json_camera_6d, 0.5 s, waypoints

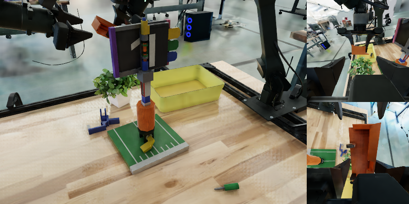R -103 -197 664, -56 74 36, -47 -65 60, 51. L -185 -196 599, 80 -4 60, 48 64 -60, 77. Camera 452, 0 -83 -55
{"right": {"position": [-0.103, -0.197, 0.664], "rotation": [-0.679, -0.162, -0.716, -0.472, -0.650, 0.595], "gripper": 0.051}, "left": {"position": [-0.185, -0.196, 0.599], "rotation": [0.360, -0.765, -0.534, 0.480, 0.643, -0.597], "gripper": 0.077}}

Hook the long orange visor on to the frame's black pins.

{"right": {"position": [-0.103, -0.197, 0.664], "rotation": [-0.679, -0.162, -0.716, -0.472, -0.651, 0.595], "gripper": 0.010}, "left": {"position": [-0.153, -0.201, 0.621], "rotation": [0.361, -0.763, -0.537, 0.472, 0.646, -0.600], "gripper": 0.078}}
